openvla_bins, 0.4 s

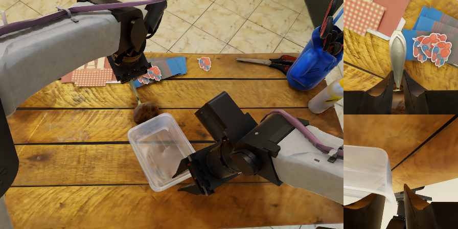R 22 141 516, -40 43 81, 42 87 -25, 25. L -104 -93 593, -25 -1 97, 88 -41 22, 13. Camera 563, 3 -43 -90

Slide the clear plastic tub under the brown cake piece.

136 120 114 129 128 128 76 127 123 129 124 156 126 0
